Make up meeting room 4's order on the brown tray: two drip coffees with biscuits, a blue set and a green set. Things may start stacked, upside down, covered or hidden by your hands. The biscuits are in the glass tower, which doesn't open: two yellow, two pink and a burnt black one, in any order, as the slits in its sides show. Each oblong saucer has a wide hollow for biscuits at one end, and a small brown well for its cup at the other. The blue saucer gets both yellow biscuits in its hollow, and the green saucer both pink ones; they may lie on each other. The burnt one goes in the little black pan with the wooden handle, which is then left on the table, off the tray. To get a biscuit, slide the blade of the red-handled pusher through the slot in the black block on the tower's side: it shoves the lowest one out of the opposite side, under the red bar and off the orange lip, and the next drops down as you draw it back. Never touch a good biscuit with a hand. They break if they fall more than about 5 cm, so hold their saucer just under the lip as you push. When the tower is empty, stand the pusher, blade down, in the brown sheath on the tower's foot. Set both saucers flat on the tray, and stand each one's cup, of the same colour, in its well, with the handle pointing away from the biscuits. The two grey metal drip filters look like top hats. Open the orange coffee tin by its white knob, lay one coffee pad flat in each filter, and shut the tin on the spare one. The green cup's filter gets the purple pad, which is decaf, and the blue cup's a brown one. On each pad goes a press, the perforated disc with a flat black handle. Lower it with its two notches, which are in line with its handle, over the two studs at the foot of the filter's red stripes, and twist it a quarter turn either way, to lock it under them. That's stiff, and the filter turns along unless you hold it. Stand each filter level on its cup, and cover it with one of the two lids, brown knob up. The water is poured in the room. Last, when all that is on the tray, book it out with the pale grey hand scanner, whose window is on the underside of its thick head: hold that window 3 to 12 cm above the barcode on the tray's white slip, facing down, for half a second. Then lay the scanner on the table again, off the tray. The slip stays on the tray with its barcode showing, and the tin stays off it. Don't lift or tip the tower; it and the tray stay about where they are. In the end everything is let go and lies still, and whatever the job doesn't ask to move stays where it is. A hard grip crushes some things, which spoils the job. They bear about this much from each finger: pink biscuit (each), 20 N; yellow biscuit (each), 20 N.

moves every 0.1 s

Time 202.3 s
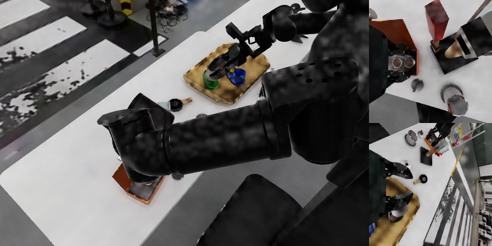C552 R528693465427568495496503600049e650617449 L472729370500600501589500455039e479605314

R493515431497475505511 L500502497
R493519432497475505516 L500502497
R490518435497475506511 L500502497
R491519435497475506515 L500502497
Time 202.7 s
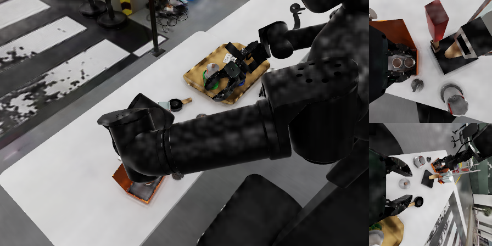C552 R525700437429561465459505591065e646623446 L472729370500600501589500455039e479605314

R490520436497476506510 L500502497
R490521436497476506511e472527484 L500502497
R490520436498475506507 L500502497
R491516444498479505505 L500502497
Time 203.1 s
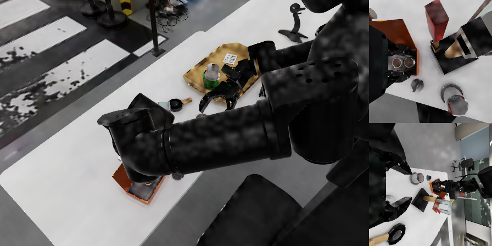C552 R521708411441554440430502571077e635632441 L472729370500600501589500455039e479605314

R491513452498482505500 L500502497
R494509468499487503500 L500502497
R496506478499491502500 L500502497
R497503492500496501500 L500502497
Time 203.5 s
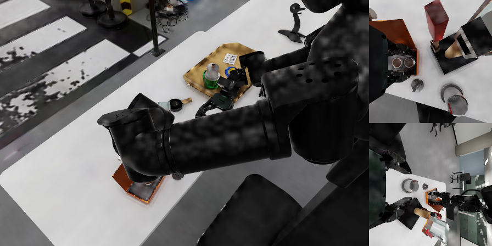C552 R519711399450550430419500558078e626637438 L472729370500600501589500455039e479605314

R499501497 L500502497
L500502497
L500502497
L500502497
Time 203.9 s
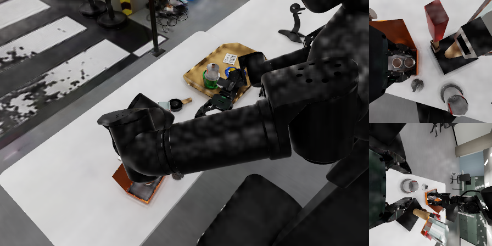C552 R519711398450550430418500558078e625637437 L472729370500600501589500455039e479605314

L500502497
L500502497
L500502497
L500502497
L500502497
L500502497
L500502497
L500502497
L500502497
L500502497
L500502497
L500502497
L500502497
R496502495500499500500 L500502497
R492504491500498500500 L500502497
R486508482499496501500 L500502497
R482511477499495501500 L500502497
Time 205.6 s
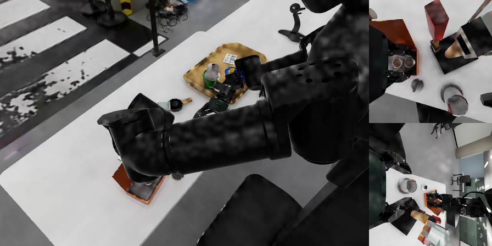C552 R516714394452550428417500555078e620639435 L472729370500600501589500455039e479605314

R484517479500496500500 L500502497
R488520485500497500500 L500502497
R494523493 L500502497
R498523498 L500502497
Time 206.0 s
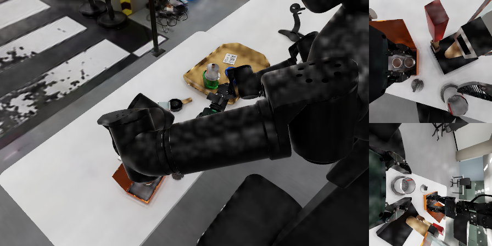C552 R512721388455550426415500552078e610641430 L472729370500600501589500455039e479605314

R500518501 L500502497
R500512500 L500502497
R499505500500499500460 L500502497
R499501499500499501460 L500502497
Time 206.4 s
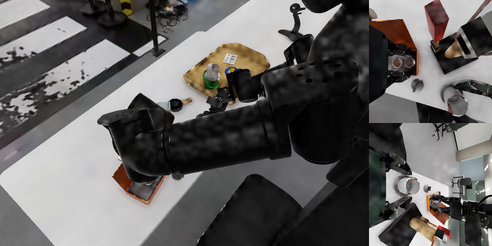C552 R512726389455550426415500552064e605641427 L472729370500600501589500455039e479605314

R499500500500500501460 L500502497
R499500499500500500460 L500502497
R499499499500500500460 L500502497
R500499499500500500460 L500502497
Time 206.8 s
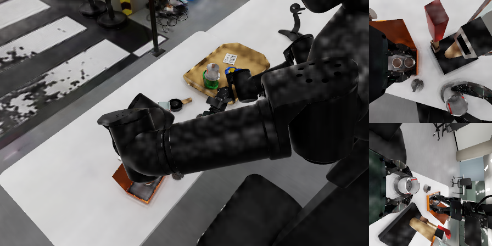C552 R512726388455550426415500552056e605641427 L472729370500600501589500455039e479605314

L500502497
L500502497
L500502497
L500502497
L500502497
L500502497
L500502497
L500502497
L500502497
L500502497
L500502497
L500502497
L500502497
L500502497
L500502497
L500502497
R499499500 L500502497
R499498500 L500502497
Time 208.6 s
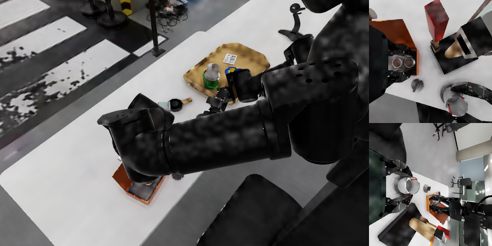C552 R512726388455550426414500552056e606641427 L472729370500600501589500455039e479605314

R500494500 L500502497
R500491500 L500502497
R500489501499502500490 L500502497
R499487501499503501490 L500502497
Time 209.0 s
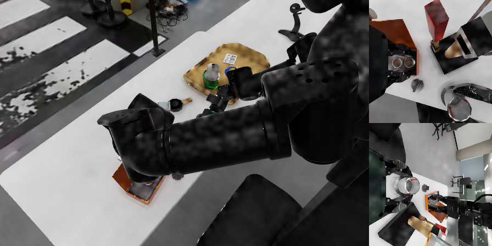C552 R512723389454550427415500553056e610641429 L472729370500600501589500455039e479605314

R501490503500510500490 L500502497
R502491504500517500490 L500502497
R507494504499525500490 L500502497
R508496505499531500490 L500502497
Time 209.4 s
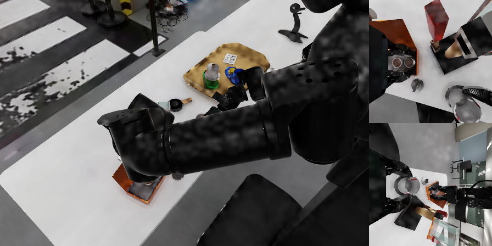C552 R511720393434551445436499576056e626642428 L472729370500600501589500455039e479605314

R510497504498533500490 L500502497
R510497504498534500490 L500502497
R510498506498535500490 L500502497
R509498505498535500490 L500502497
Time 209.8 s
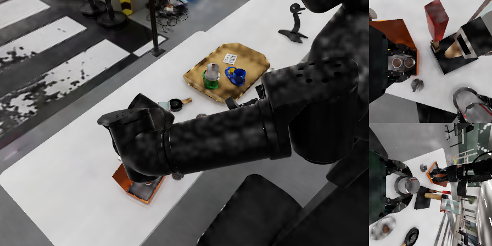C552 R514720398415550485482498598056e642643415 L472729370500600501589500455039e479605314

R508497504498535500490 L500502497
R508498505498535500490 L500502497
R508499506498535500490 L500502497
R507499506498536500490 L500502497
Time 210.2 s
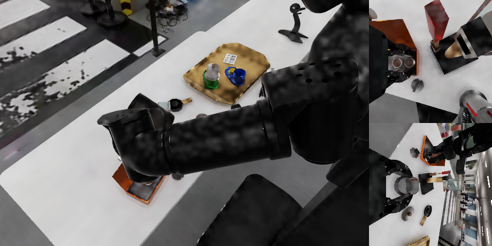C552 R517719403419550529533499594056e644645395 L472729370500600501589500455039e479605314

R506500505498531500490 L500502497
R505500503498526501490e479503472 L500502497
R504501504500518500490e482504491 L500502497
R499500499500510500490 L500502497
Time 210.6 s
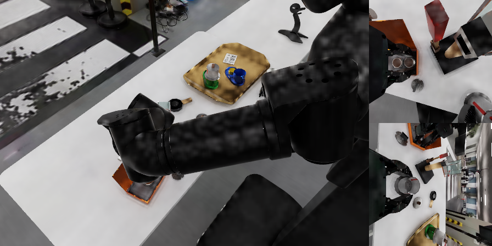C552 R520719406433551554563499578056e638646384 L472729370500600501589500455039e479605314

R496498499500505501490 L500502497
R497499499 L500502497
R498499500e499501505 L500502497
R498498500e499501505 L500502497
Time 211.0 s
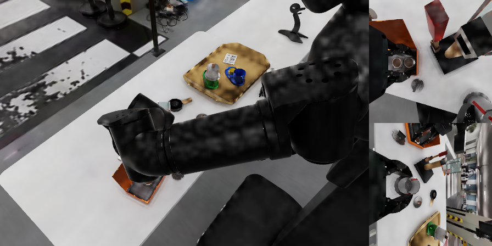C552 R520719405435550556565500576056e637646383 L472729370500600501589500455039e479605314

R497498500 L500502497
L500502497
L500502497
L500502497
L500502497
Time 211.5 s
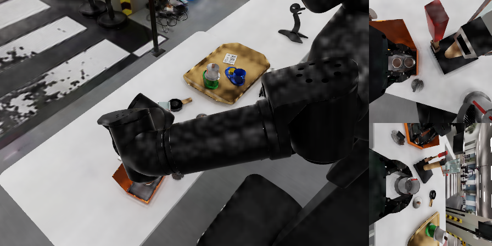C552 R519719405434550556565500576056e636646383 L472729370500600501589500455039e479605314

L500502497
L500502497
L500502497
L500502497
L500502497
L500502497
L500502497
L500502497
L500502497
L500500497
L500498497
L500494497
L500490499
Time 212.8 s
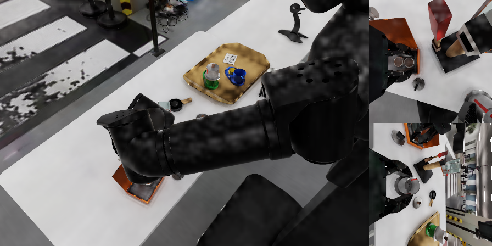C552 R519719405434550556565500576056e636646383 L472728368500600500589500455039e478604313

L501485504
L503482506500499500490
L509478513500497500490
L515475519501496501490
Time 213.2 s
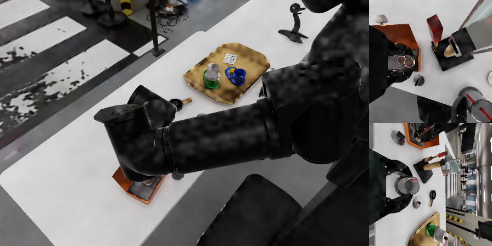C552 R519719405434550556565500576056e636646383 L475722370500600499591499458039e478602314

L526471528502495500490
L534469533501493500490
L538469537501492500490
L541470539502492499490
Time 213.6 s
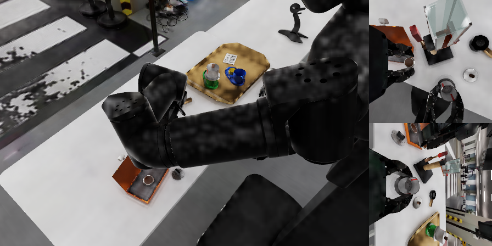C552 R519719405434550556565500576056e636646383 L488710381499600499595501468039e480605321

L541474539502492499490
L541479538501491499490
L537488533501492499490
L529494527501492499490
